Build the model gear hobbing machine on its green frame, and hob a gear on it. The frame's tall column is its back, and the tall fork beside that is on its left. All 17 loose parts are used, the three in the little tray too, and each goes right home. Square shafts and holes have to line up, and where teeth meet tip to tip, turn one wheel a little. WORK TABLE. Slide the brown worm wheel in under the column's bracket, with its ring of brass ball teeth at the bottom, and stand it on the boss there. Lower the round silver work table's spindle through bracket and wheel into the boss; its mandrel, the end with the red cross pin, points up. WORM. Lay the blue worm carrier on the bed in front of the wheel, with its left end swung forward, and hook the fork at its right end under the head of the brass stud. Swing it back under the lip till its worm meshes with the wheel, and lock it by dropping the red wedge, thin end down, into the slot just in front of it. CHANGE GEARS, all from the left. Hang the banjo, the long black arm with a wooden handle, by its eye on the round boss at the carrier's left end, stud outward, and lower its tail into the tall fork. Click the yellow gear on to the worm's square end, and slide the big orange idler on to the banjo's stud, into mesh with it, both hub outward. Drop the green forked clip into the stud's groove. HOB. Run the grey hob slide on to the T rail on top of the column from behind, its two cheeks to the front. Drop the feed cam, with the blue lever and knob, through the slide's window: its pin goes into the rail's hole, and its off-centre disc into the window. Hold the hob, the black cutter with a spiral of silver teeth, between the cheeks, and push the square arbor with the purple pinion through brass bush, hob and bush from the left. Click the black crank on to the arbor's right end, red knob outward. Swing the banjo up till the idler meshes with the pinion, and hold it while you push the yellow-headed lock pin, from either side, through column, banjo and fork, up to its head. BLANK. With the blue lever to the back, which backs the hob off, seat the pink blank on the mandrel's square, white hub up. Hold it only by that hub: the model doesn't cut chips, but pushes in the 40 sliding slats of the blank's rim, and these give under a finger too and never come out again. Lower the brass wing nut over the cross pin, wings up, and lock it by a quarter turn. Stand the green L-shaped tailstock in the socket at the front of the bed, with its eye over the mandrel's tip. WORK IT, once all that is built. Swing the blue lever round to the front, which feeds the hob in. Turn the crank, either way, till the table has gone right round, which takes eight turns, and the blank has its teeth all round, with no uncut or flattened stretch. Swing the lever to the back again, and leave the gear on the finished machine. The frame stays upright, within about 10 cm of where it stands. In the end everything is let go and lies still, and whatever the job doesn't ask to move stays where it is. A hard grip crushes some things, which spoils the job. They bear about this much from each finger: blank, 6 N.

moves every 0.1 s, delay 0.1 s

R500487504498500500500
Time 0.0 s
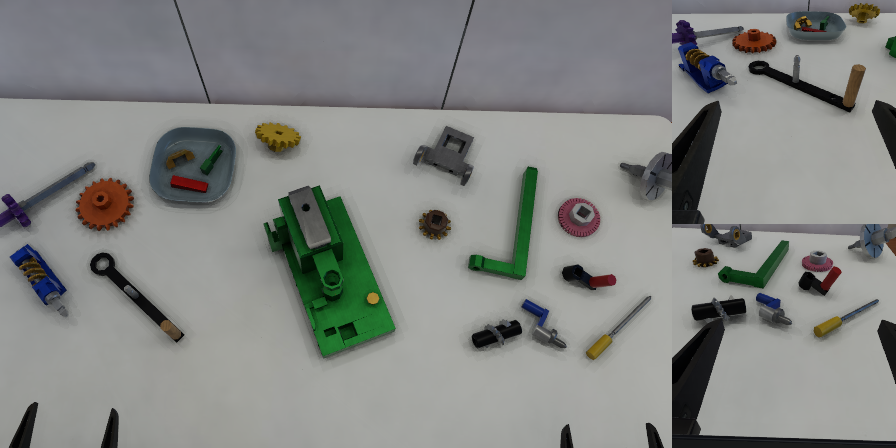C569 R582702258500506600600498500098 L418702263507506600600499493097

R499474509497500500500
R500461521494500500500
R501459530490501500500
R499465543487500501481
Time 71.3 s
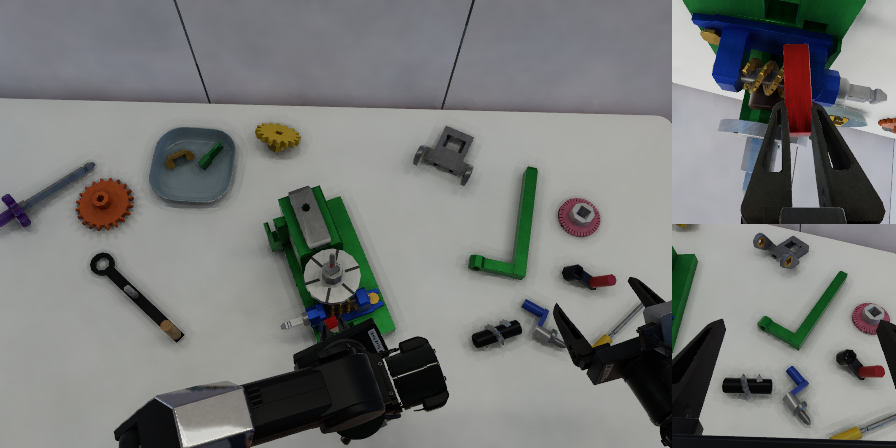C569 R573677293470535589595501531096 L498708291487577563410517461015

hold
hold
hold
hold
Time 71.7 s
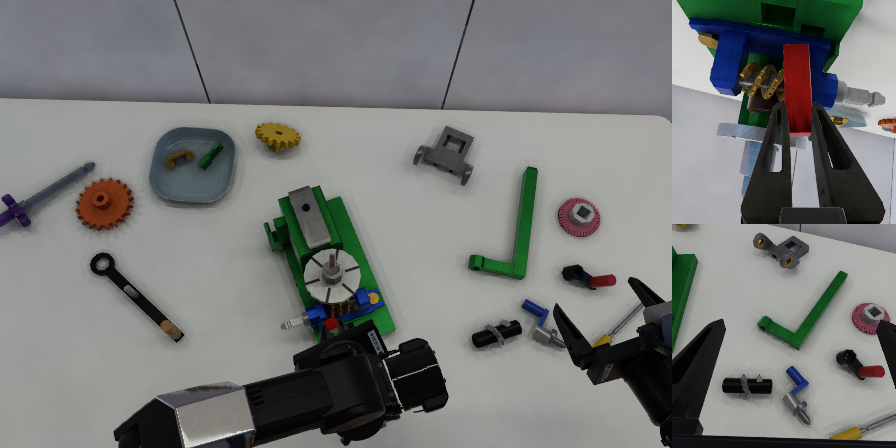C569 R573677293470535589595501531096 L498709291487577563409517461015

L499502499
L497505499
L496507498
L496507498501500501490
L496506499
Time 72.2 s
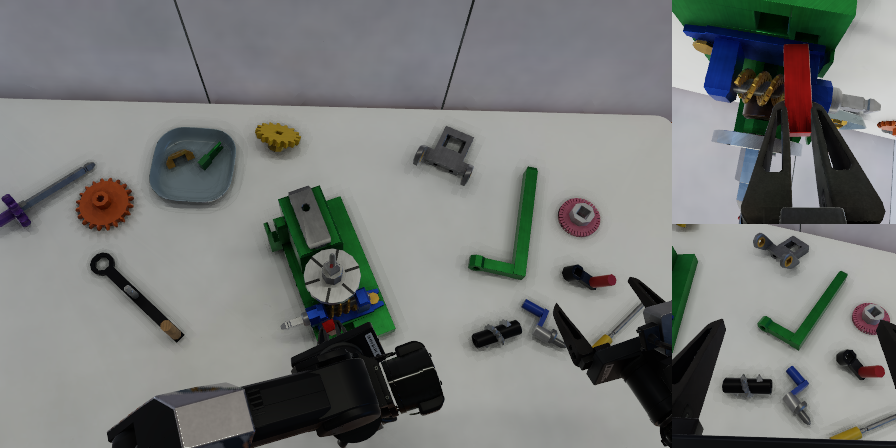C569 R573677293470535589595501531096 L497711291487576563409517462015

L497506498
L496505499
L496505499
L497507499499499501490
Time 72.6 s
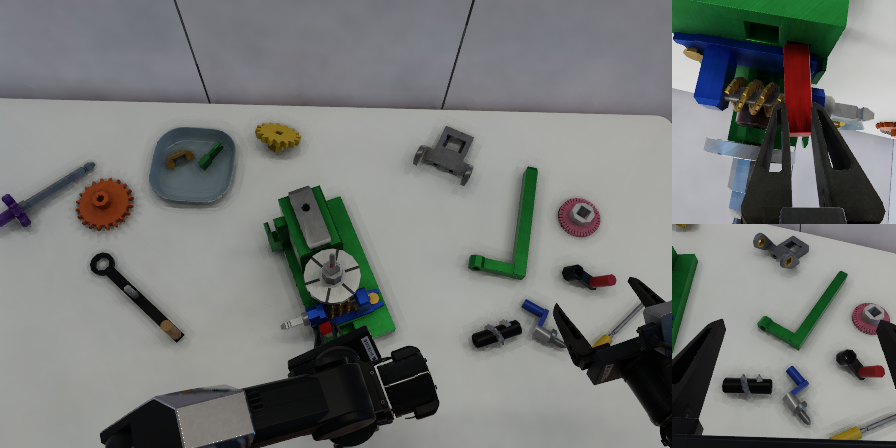C569 R573677293470535589595501531096 L496712290487575564409517462015

L498508499499499503490
L501508500497500506490
L503509500495500509490
L501509499496500507490
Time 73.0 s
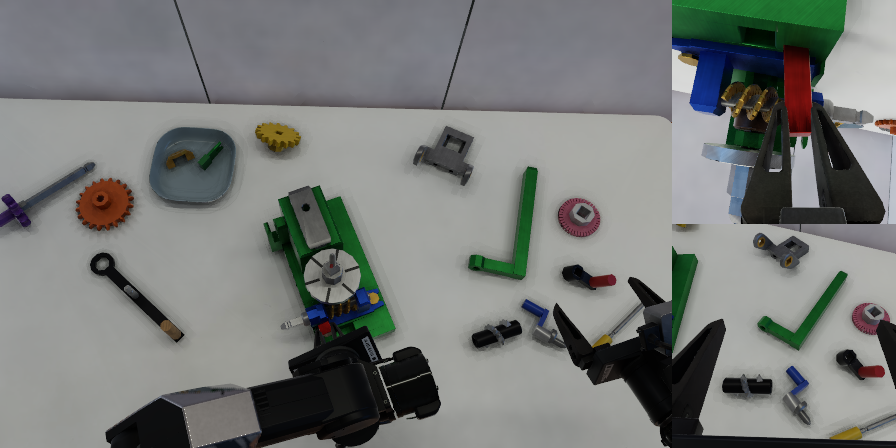C569 R573677293470535589595501531096 L496714291484575564409513462015

L503509500496500507490
L504509500495499509490
L503510500495499508490
L502507499497500504490
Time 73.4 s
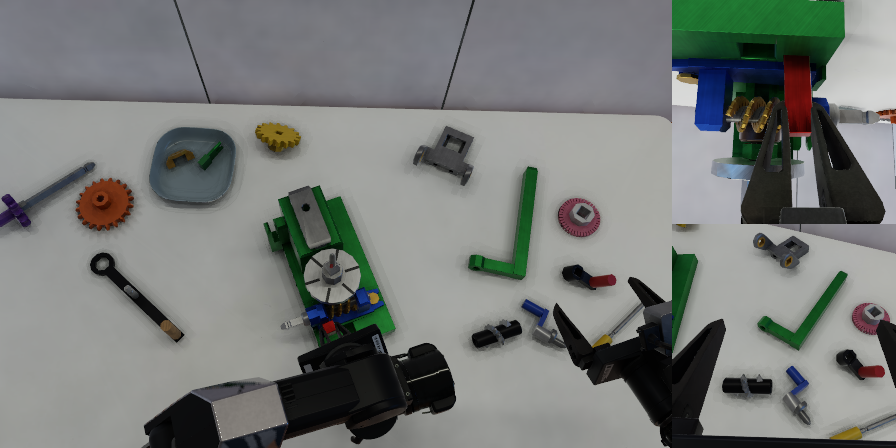C569 R573677293470535589595501531096 L497715291476575561408502461015

L501503498
L500502498
L501501498
L501501498
L500501498
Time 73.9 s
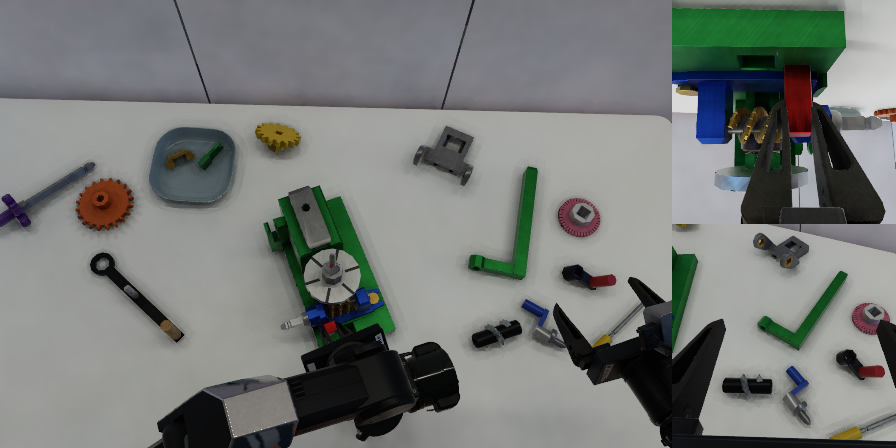C569 R573677293470535589595501531096 L497716291474575561408500461015

L500501498
L500501498
L501501498
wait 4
L500501499499500500524
L500501499499500500524
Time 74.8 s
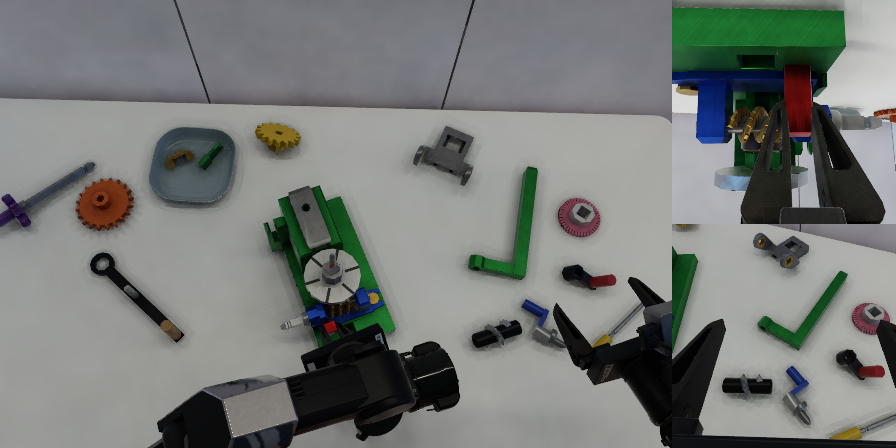C569 R573677293470535589595501531096 L497717291474576559408500461018

L499498503502500501518
L498498506
L498499504
L499499503
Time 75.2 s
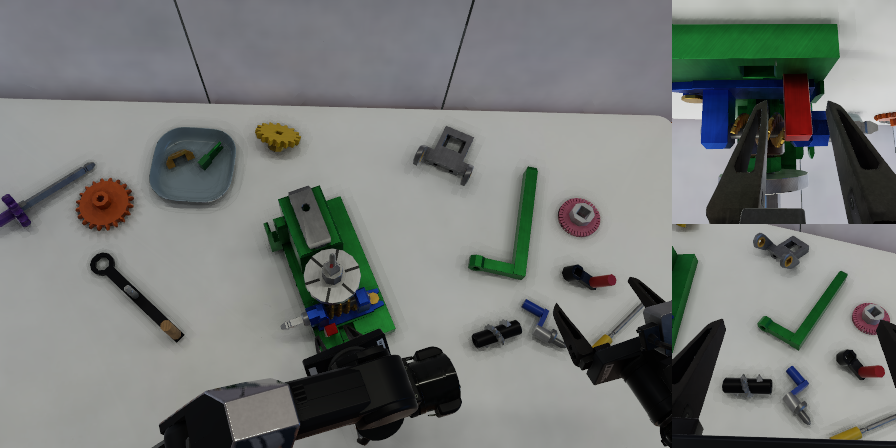C569 R573677293470535589595501531096 L497717290475577559408499462038

L499499503
L502494497
L504488492
L504491494
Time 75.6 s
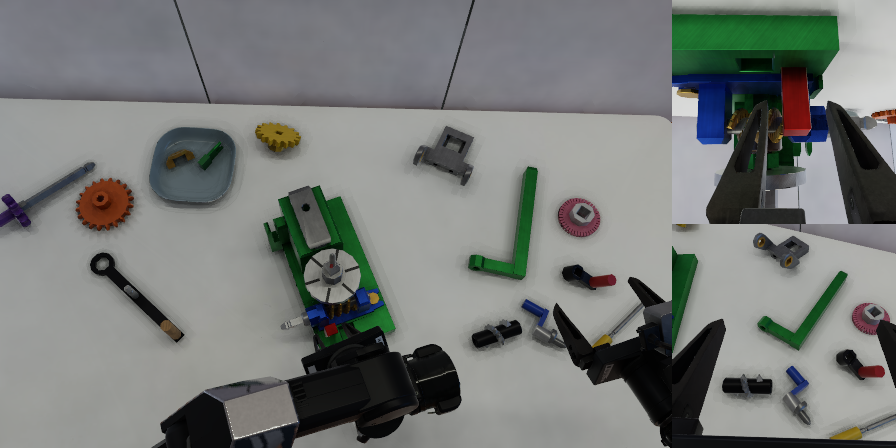C569 R573677293470535589595501531096 L497716290473576559408499460038

L504497496
hold
hold
hold
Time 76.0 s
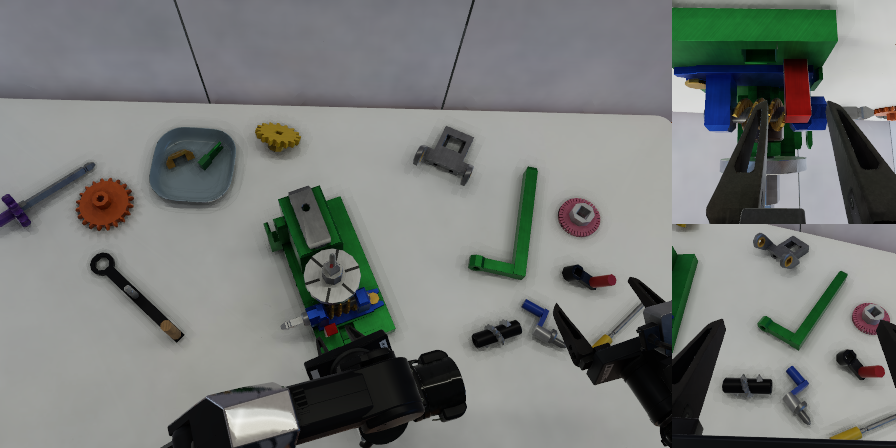C569 R573677293470535589595501531096 L498714289474576559408499461038

hold
L501490503500497494500
L502479506500493487500
L496472509500490483500
L488469512499488483500
L482470512499487483517
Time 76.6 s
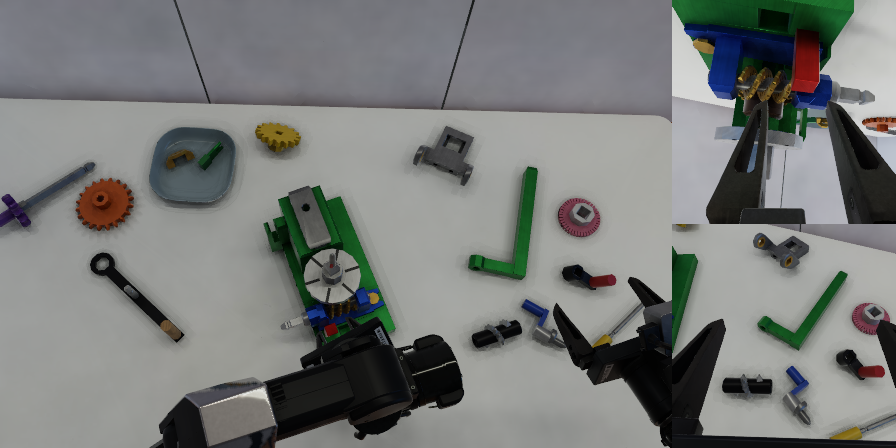C569 R573677293470535589595501531096 L498707290481580557413513452038

L480471512499486484517
L478471510498486484510
L477473509498487484500
L475473508498487484500
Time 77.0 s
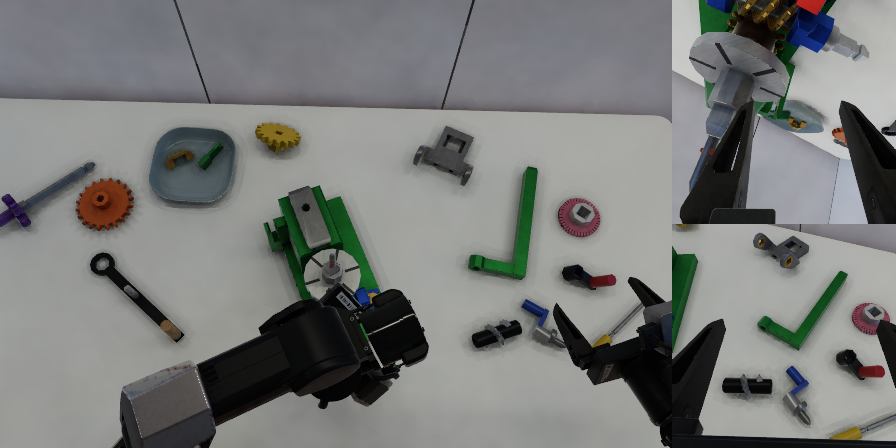C569 R573677293470535589595501531096 L491696294489585551429529436055

L473471507498486484500
L472474507498486484500
L472477506498486484500
L470480506498486485500
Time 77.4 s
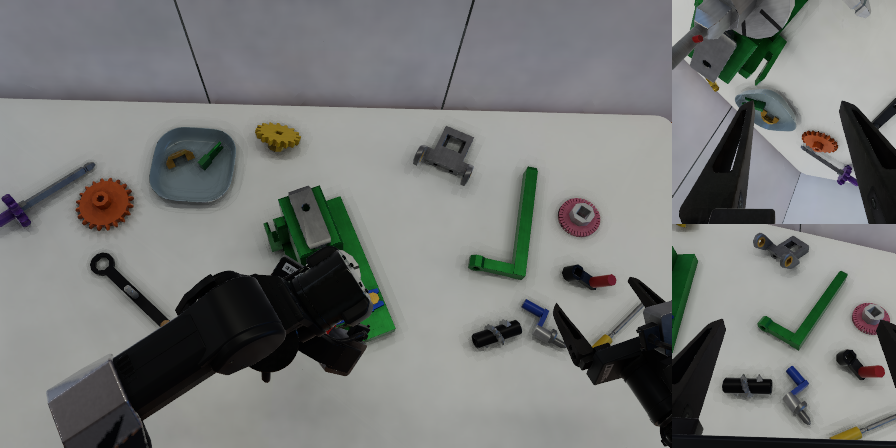C569 R573677293470535589595501531096 L481687297499588547450540423055

L470483506497486485500
L469488507496485486500
L468490508496485486500
L468495508495485486500
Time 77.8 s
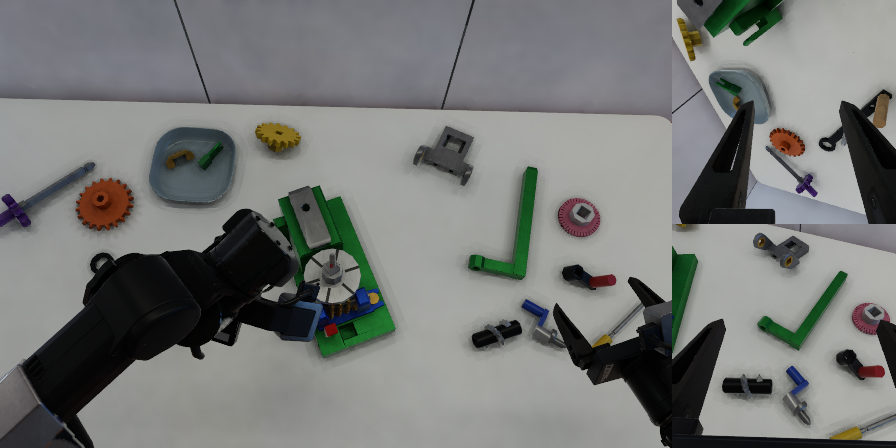C569 R573677293470535589595501531096 L470681299509590542474543414055

L468497508495485486500
L467502508495484487500
L467505508495484487500
L466510507494485487500
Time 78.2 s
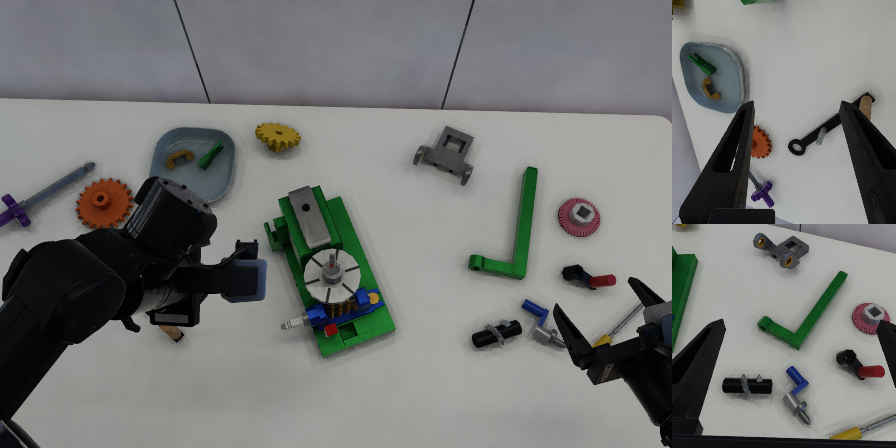C569 R573677293470535589595501531096 L458680302519591538501538408055

L465512507494485487500
L464516506495484488500
L464519505495484488500
L476513502497490493500
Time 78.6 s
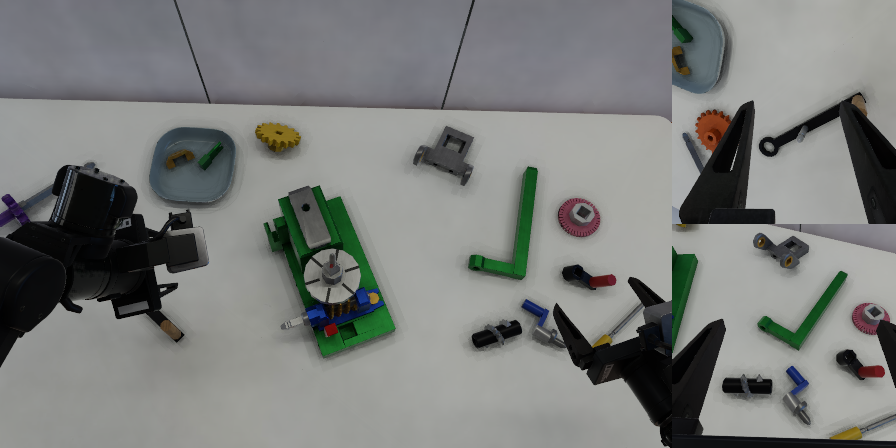C569 R573677293470535589595501531096 L446685305529589535525528407055

L477515500497490493500
L476519500497489489500
L476517499497490492500
L476517497498489492500
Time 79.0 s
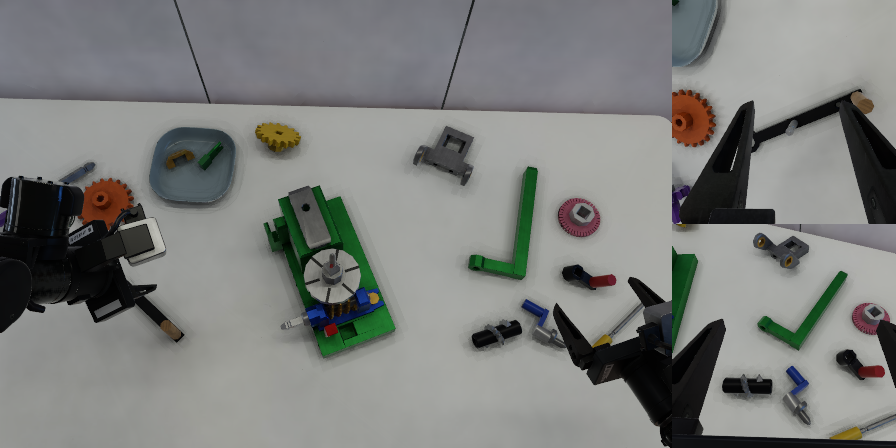C569 R573677293470535589595501531096 L437692306535587535541519411055

L474520496499488489500
L477517495499490492500
L478518493500490492500
L478520492501488489500
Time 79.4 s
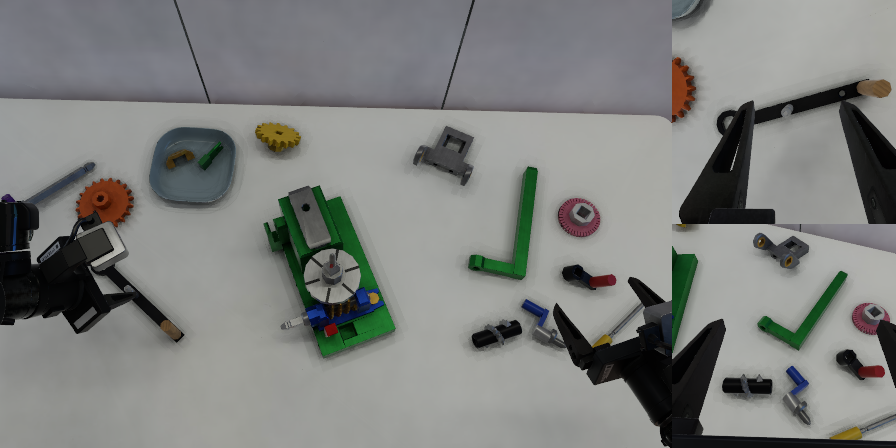C569 R573677293470535589595501531096 L429698305541583539555511417055

L480518491500490492500
L485517491500492494500
L488515492502492493500
L487516491502491493500
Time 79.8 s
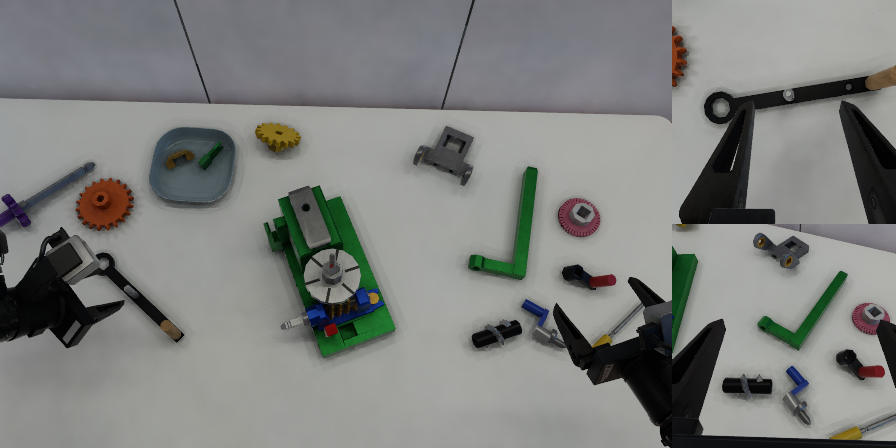C569 R573677293470535589595501531096 L422705302545577545566505425055

L489514493501493495500
L493508496500496497500
L497507497501497498500
L498507498501498498500
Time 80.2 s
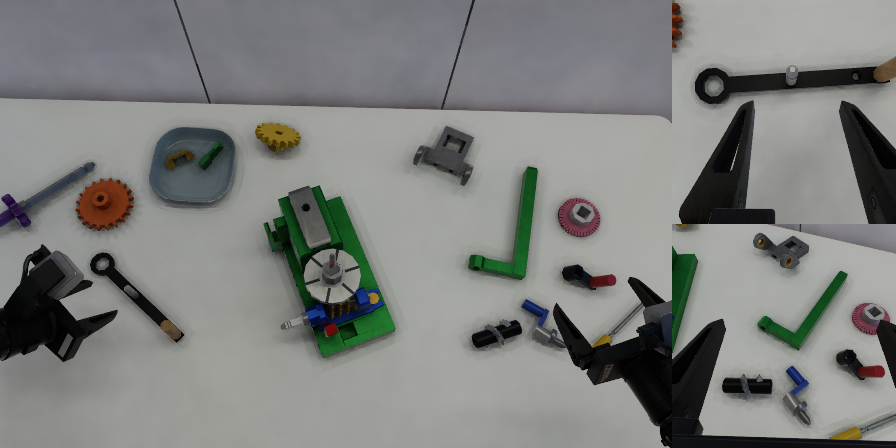C569 R573677293470535589595501531096 L419709300546574549572502430055

L499509497500498498500
L498508499501498498500
L499508498
L499508498501498498500
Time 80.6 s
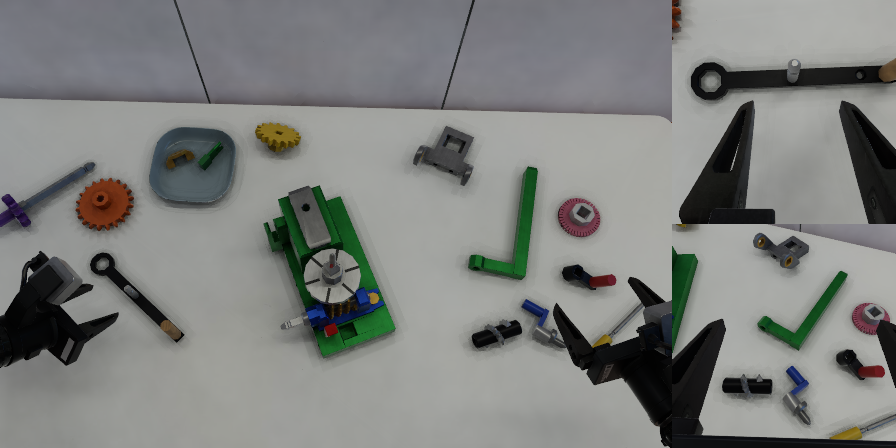C569 R573677293470535589595501531096 L418712299547572551573501432055

L499506499
L499504499
hold
hold
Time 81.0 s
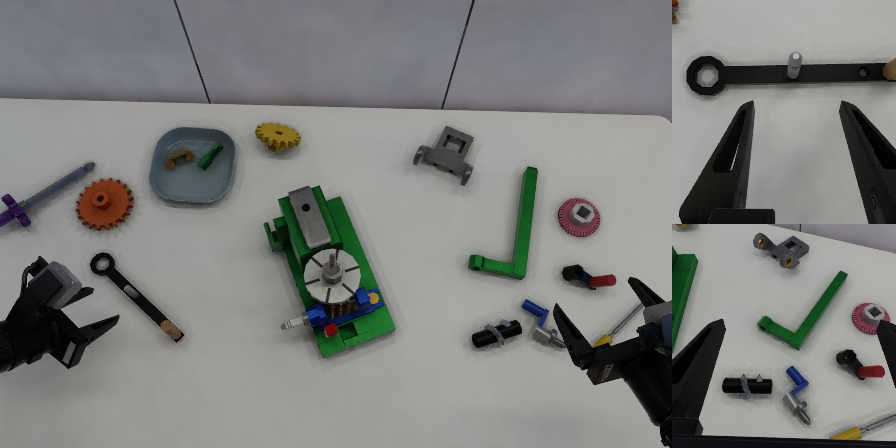C569 R573677293470535589595501531096 L418714299547571552574500433055

hold
L505509506500499499485
L510516511500498499485
L510514507499500499491
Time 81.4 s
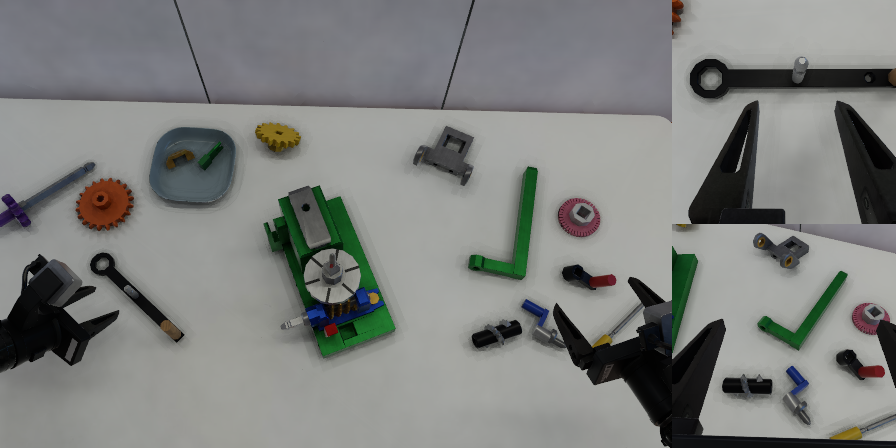C569 R573677293470535589595501531096 L418715301547570554576500435045

L510512506
L508511508
L508512507
L507510505
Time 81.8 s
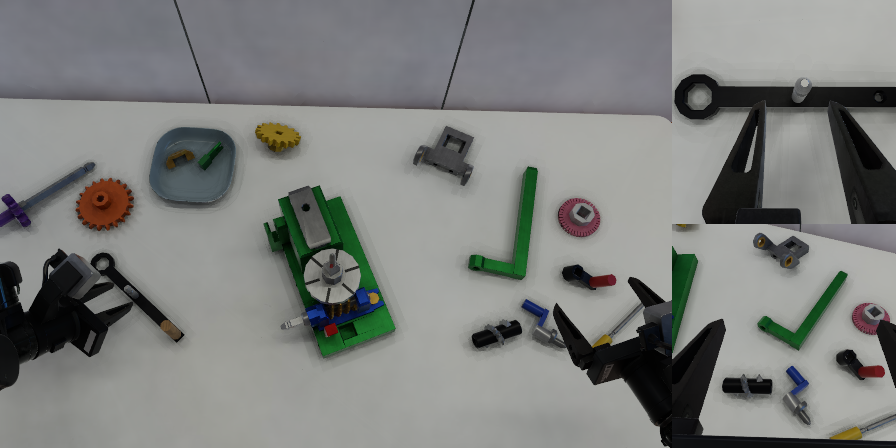C569 R573677293470535589595501531096 L422720304547570554576499435040

L506507504
L505506503
L504506503
L504506503
